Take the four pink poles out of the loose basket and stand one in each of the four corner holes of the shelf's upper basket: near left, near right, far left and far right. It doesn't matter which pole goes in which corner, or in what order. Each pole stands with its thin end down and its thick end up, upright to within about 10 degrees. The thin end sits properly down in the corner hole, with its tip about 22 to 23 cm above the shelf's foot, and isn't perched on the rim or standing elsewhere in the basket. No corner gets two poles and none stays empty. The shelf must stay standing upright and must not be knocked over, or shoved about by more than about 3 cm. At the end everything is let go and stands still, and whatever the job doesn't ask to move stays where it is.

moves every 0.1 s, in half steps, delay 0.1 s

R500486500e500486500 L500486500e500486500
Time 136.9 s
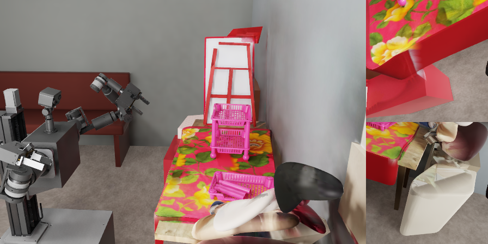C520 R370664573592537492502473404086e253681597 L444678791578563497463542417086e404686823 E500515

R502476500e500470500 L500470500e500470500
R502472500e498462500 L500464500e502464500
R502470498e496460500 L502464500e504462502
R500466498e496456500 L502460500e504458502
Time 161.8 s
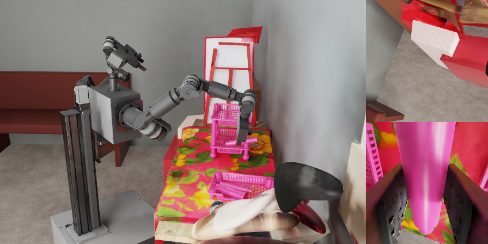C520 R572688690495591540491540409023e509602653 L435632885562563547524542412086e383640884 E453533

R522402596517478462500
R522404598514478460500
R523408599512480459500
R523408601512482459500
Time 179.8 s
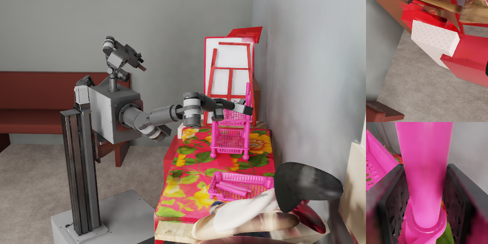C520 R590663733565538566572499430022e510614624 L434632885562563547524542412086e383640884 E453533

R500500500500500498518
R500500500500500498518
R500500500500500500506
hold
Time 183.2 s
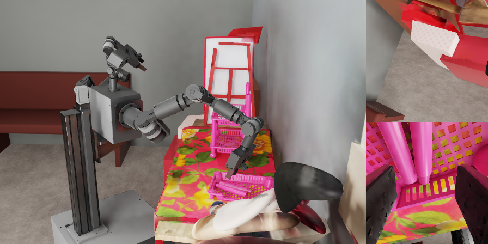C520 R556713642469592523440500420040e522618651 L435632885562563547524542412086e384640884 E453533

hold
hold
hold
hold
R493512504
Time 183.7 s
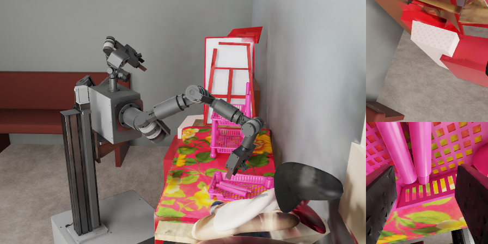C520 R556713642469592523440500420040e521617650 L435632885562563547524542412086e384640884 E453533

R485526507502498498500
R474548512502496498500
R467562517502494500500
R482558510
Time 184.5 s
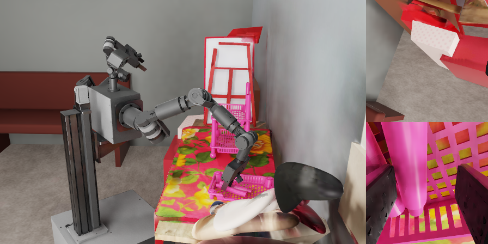C520 R552730644470593523442501418040e524621650 L435632885562563547524542412086e384640884 E453533

R507524494
R502514498
R500504498
hold
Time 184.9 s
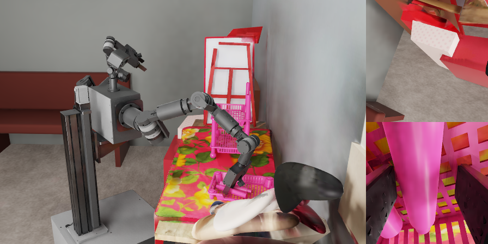C520 R554734643469592523442501418040e526625650 L435632885562563547524542412086e384640884 E453533

hold
R500500500500500500495
R500500500500500500495
R500500500500500500492
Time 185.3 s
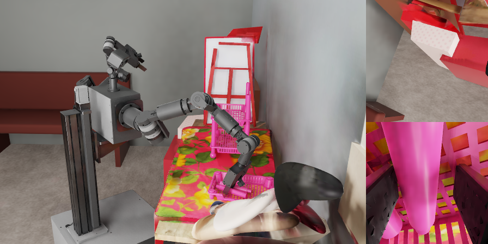C520 R554734643469592523442501418037e526625650 L435632885562563547524542412086e384640884 E453533

R500500500500500500492
R500500500500500500492
R500500500500500500492
R500498502500500500492
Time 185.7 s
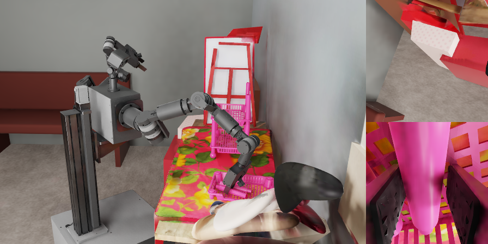C520 R554734643469592523442501418026e526625649 L435632885562563547524542412086e384640884 E453533

R500498500500500500492
R500500500500500500492
R500500500500500500495
R500498500500500500495
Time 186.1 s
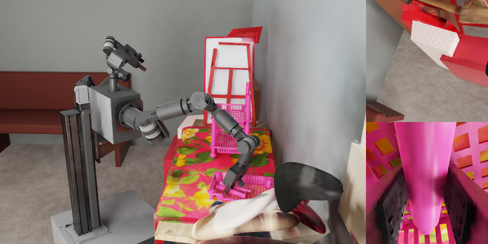C520 R554734643469592523442501418023e526624649 L435632885562563547524542412086e384640884 E453533

R500486500500500500506
R500474500502498498500
R499442504505494495500
R500416508509492494500
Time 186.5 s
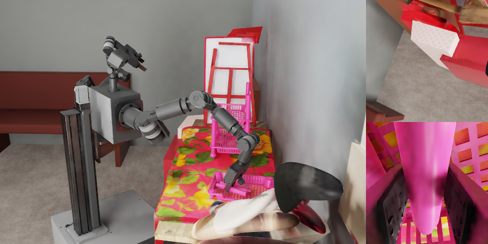C520 R554729643470592524443503418024e524621649 L435632885562563547524542412086e384640884 E453533

R495406542516484487500
R487406572523476481500
R484412591526472476500
R483422602527472472500
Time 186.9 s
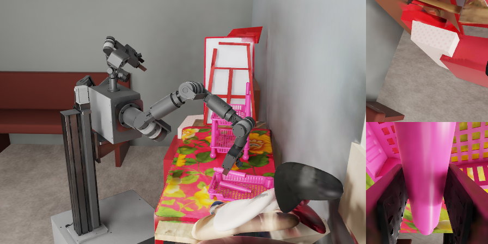C520 R551711653476592532456519412024e513608648 L435632885562563547524542412086e384640884 E453533

R481424606526472470500
R481422604524472470500
R481422604524472468500
R481424606524472466500e421466476
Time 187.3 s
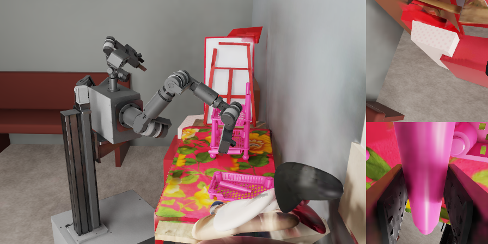C520 R547695676487588545482543412024e496596646 L435632885562563547524542412086e384640884 E453533

R481424604521474465500
R479424605519474463500
R481424604517474464500
R481426606517476464500
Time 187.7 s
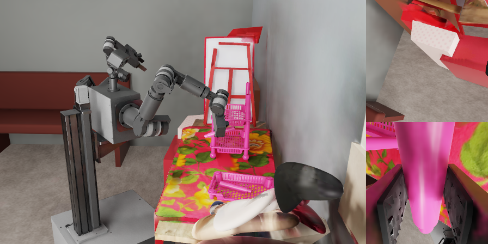C520 R543679698499582557512557419024e481590642 L435632885562563547524542412086e384640884 E453533

R484430610517476462500
R487432611516476460500
R489436613514478458500
R491440614514480458500
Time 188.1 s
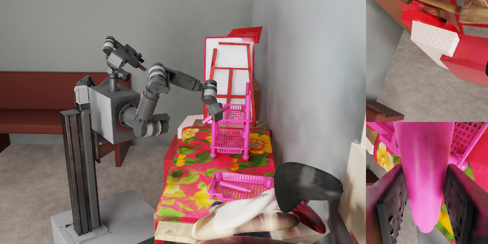C520 R540664721511573567543557430024e473588641 L435632885562563547524542412086e384640884 E453533

R498448619512482459500
R503454620510484459500
R507464623508484460500
R512470624508486461500
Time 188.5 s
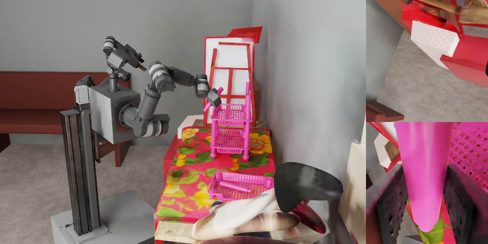C520 R540653747523562575569544442024e475587645 L435632885562563547524542412086e384640884 E453533

R520482625507488464500
R526492623505490464500
R530500624503492467500
R534504624503492467500
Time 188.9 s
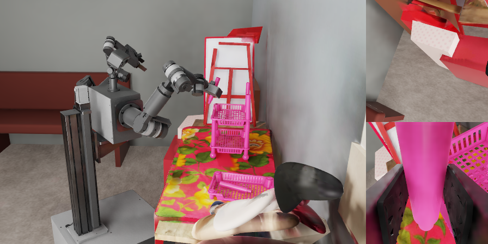C520 R545649774533550580584524451024e491590654 L435632885562563547524542412086e384640884 E453533

R532510614504492469500
R530514606502494471500
R526526583499496478500e554548572
R517538564501496485500
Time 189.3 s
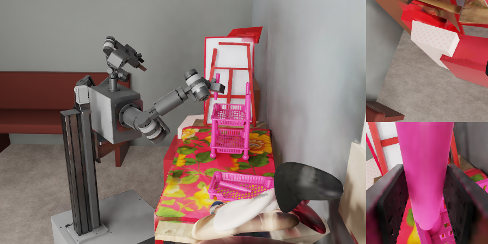C520 R552651797539541583589505455024e512601667 L435632885562563547524542412086e384640884 E453533

R514534540500498492500
R508526521e517522523
R502512510
R500502502
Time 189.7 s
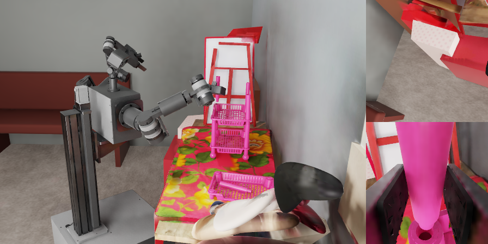C520 R554657805540538583590500456024e518608675 L435632885562563547524542412086e383640884 E453533

hold
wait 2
R495504497
R492506489
R494506493
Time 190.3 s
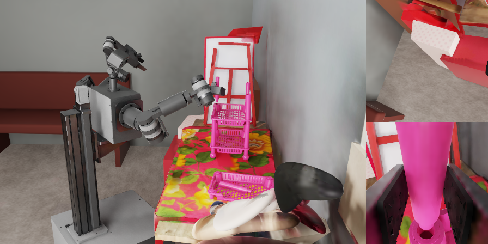C520 R554658804540538583590500456024e519609675 L435632885562563547524542412086e383640884 E453533

R500508498
R500504500
hold
hold
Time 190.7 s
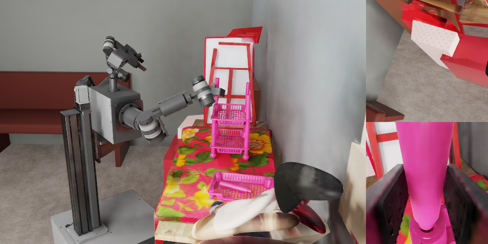C520 R553659804540538583590500456024e520610674 L435632885562563547524542412086e383640884 E453533

hold
R500504500
R502506500
R502510502
R500514502
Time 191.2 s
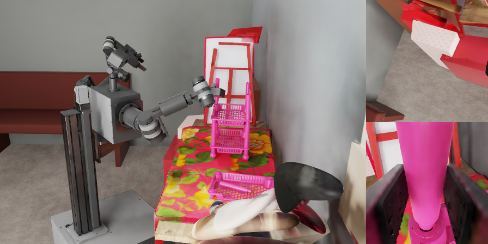C520 R553660804540538583590500456024e520610674 L435632885562563547524542412086e383640884 E453533

R500510502
hold
hold
hold
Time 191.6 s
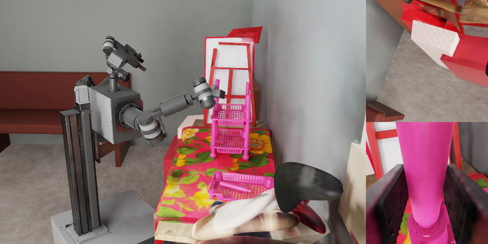C520 R553661804540539583590500456024e522612675 L435632885562563547524542412086e383640884 E453533

R500510500
R502520500
R502522500
R500520500
R500512500
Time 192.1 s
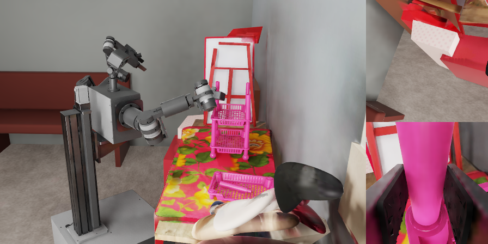C520 R554665804540538583590500456024e523614675 L435632885562563547524542412086e383640884 E453533

hold
hold
hold
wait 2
R500498500500500498517
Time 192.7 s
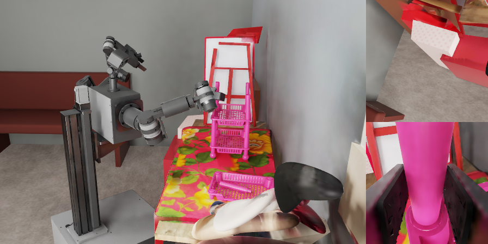C520 R554665804540538583590500456024e524615675 L435632885562563547524542412086e383640884 E453533

R500498500500500498517
R500500500500500500506
hold
hold
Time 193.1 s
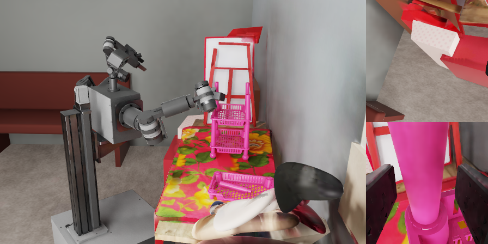C520 R554665804541538583590500456040e524615674 L435632885562563547524542412086e383640884 E453533

hold
R493496487
R486492474
R478482443
R467476417498500498500
R479474390483498489500
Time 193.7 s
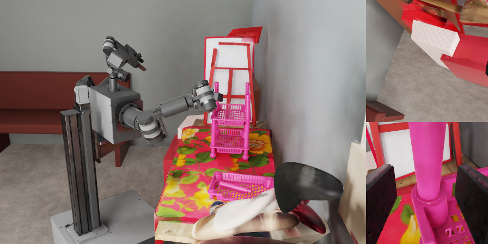C520 R549664796540539583590499457040e521611667 L434632885562563547524542412086e383640884 E453533

R492476371471496479500
R509478363462492475500
R519482363454490473500e312394469
R521482365452488473500e305416505
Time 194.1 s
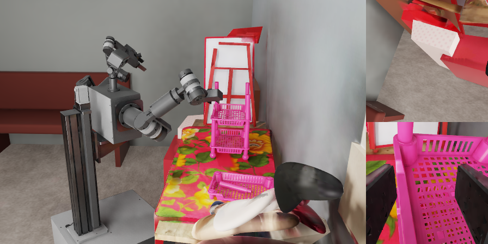C520 R548661769542552574591476465040e501596651 L434632885562563547524542412086e383640884 E453533

R523488363447484472500
R519508365448482476500
R521520367448480478500
R520536369450478484500
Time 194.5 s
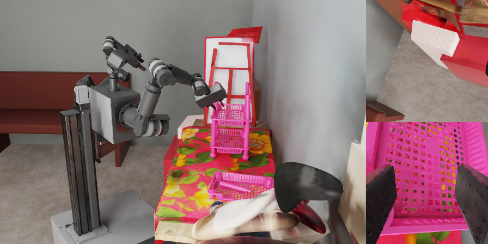C520 R552661740545569557586450491040e471585652 L435632885562563547524542412086e383640884 E453533

R518544372450476486500
R519554374452476487500e503506477
R518558378453476491500e512506477
R516564380454476495500
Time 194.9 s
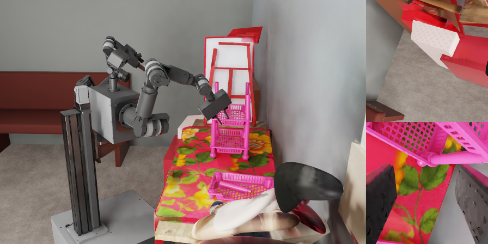C520 R556672713545581537579445527040e469586649 L435632885562563547524542412086e383640884 E453533

R516568382456474495500
R517572384457474499500
R515574387457474501500
R515576387458474503500
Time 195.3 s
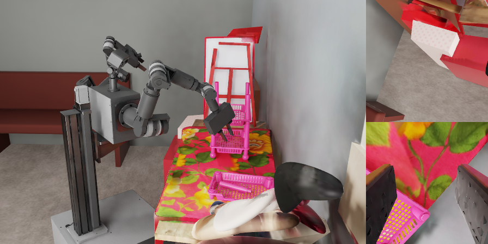C520 R560687688542589516569457558040e474587647 L435632885562563547524542412086e383640884 E453533

R515576387458474505500
R514576389460474506500
R514574391461474508500
R511560408467478509500
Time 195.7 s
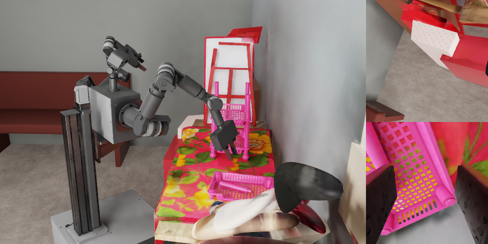C520 R563703664538592496556480581040e484590648 L435632885562563547524542412086e383640884 E453533

R509550425473482510500e547518498
R506534450483488506500e532514495
R502522469491492504500
R503508487
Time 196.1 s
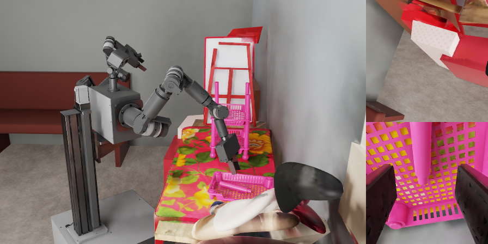C520 R565712650534593485547498588040e492593648 L435632885562563547524542412086e384640884 E453533

hold
hold
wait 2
R502514498
R504528497
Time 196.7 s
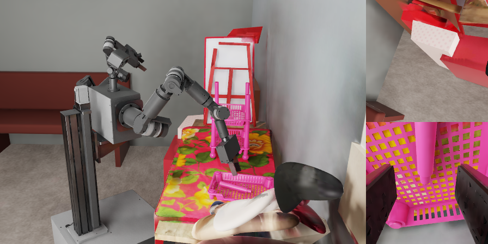C520 R565713649534593484546499589040e494594648 L435632885562563547524542412086e384640884 E453533

R507556494498502498500
R509576494498504498500
R507572494
R507560492
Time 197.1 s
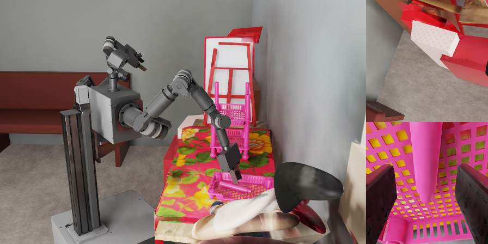C520 R567725647535592482547499588040e503598652 L435632885562563547524542412086e384640884 E453533

R505544495
R504532497
R504516499
R500504500
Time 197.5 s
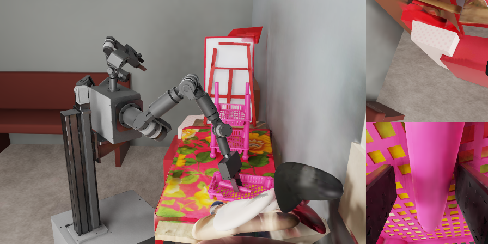C520 R568734646534592482547500588040e510603654 L435632885562563547524542412086e384640884 E453533

hold
hold
R500500500500502500495
R500500500500502500495
R500500500500500500492
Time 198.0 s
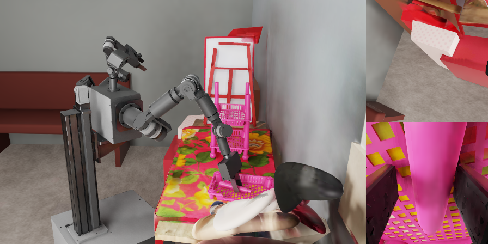C520 R568734646534592482548500588037e510603654 L435632885562563547524542412086e384640884 E453533

R500500500500500500492
R500500500500500500492
R500498500500500500492
R500498500500500500492
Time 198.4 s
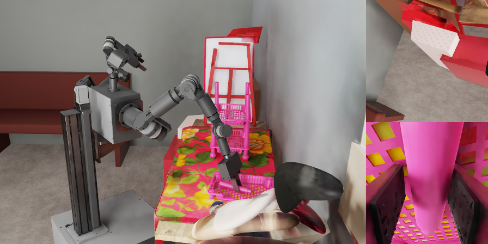C520 R568734646534592482548500588027e510603654 L435632885562563547524542412086e384640884 E453533

R500500500500500500492
R500500500500500500492
R500500500500500500495
R500500500500500500495
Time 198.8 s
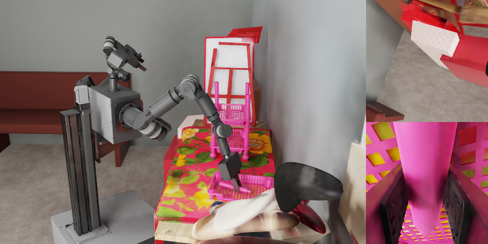C520 R568734646534592482548500588022e510603654 L435632885562563547524542412086e384640884 E453533

R500484500502500500506
R500470500
R501438504508504500500
R500412508512506500500
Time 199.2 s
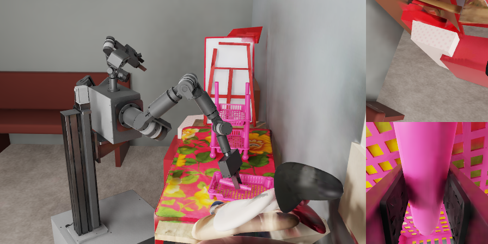C520 R568729647534593484548498588022e506601651 L435632885562563547524542412086e384640884 E453533

R494396538527512501500
R484392562539518502500
R480394580548522504500
R479396588550524506500
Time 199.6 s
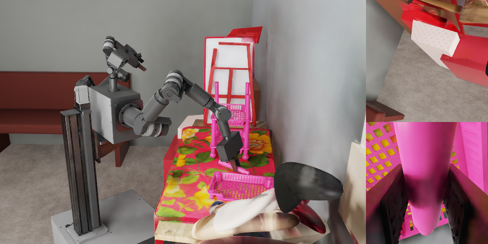C520 R566708656531595501557481580022e490596637 L434632885562563547524542412086e383640884 E453533

R478398590551524510500
R476398591550522512500
R474402593548522517500
R475404595549522520500
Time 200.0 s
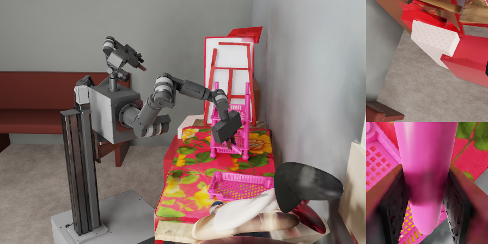C520 R560687675526592530572460557022e481597627 L434632885562563547524542412086e383640884 E453533

R474410599550522524500e499514474
R472416604550522526500e505516474
R469424608551520530500
R468430611550518533500
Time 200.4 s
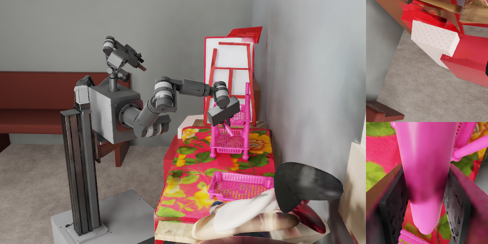C520 R555668697518579559587459528022e481599622 L435632885562563547524542412086e383640884 E453533

R469440615549514537500
R469446617549512539500
R469458615545510540500
R470466610541508540500
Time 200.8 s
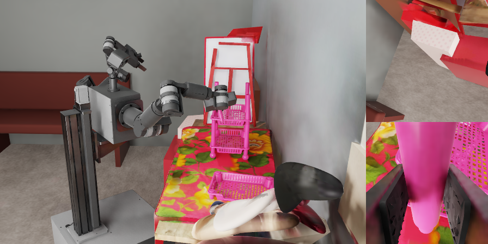C520 R548655721507556583597479507022e487602621 L435632885562563547524542412086e383640884 E453533

R480494590529506533500
R488520572519502523500
R495526546511500512500
R499524525503502505500
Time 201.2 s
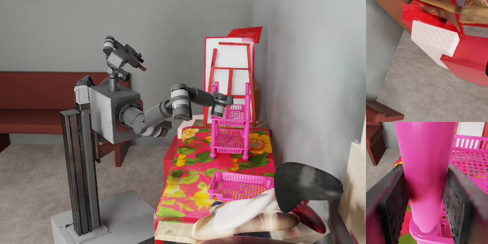C520 R544655739499539592600498501022e497606623 L435632885562563547524542412086e383640884 E453533

R500512510
hold
hold
hold
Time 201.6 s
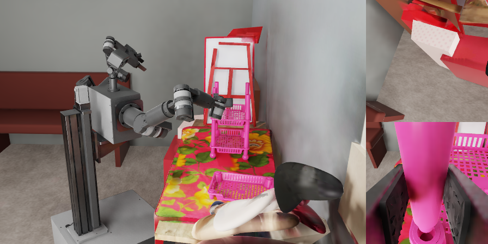C520 R544657741500538592600500501022e500607623 L434632885562563547524542412086e383640884 E453533

R501504496
R500510492
R501512494
R500510498
R500512502
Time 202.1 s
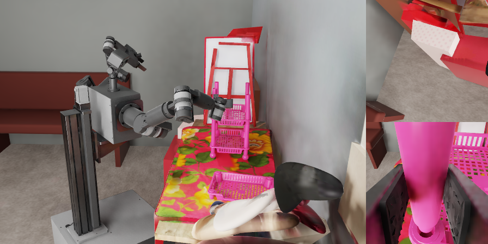C520 R544658741499538593600499501022e500608623 L434632885562563547524542412086e383640884 E453533

R501514504
R500510502
hold
hold
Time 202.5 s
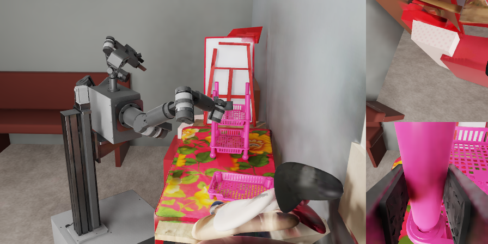C520 R544661741500538592600499501022e501609623 L434632885562563547524542412086e383640884 E453533

hold
R498510500
R498520500
R500522500
R500520500
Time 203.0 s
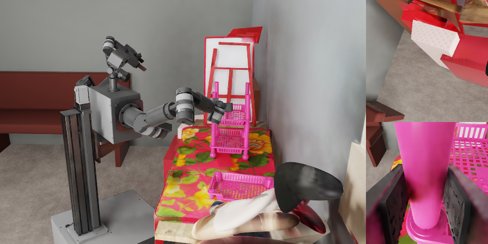C520 R544664741500538592600499501022e502610622 L434632885562563547524542412086e383640884 E453533

R500510500
hold
hold
hold
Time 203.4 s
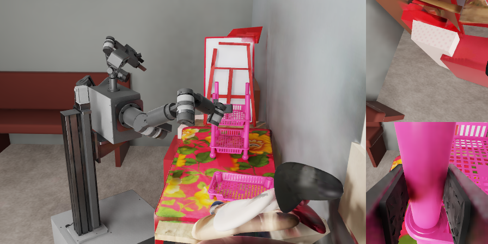C520 R544665741500538593600499501022e503611622 L434632885562563547524542412086e383640884 E453533

R500500500500500500518
R500500500500500500518
R500500500500500500507
hold
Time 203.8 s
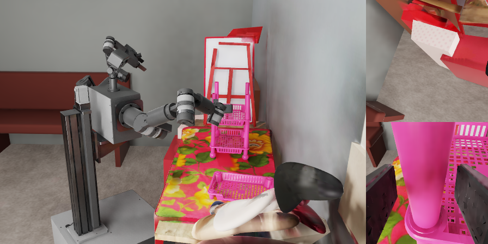C520 R544665741500538593600499501040e503611622 L434632885562563547524542412086e383640884 E453533

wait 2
R500498488
R499494476
R501486447
R502480420
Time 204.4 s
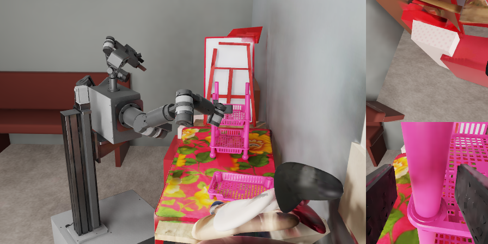C520 R543665737499538592600500501040e500612619 L434632885562563547524542412086e383640884 E453533

R503466403
R501456398
R501456414
R500460433
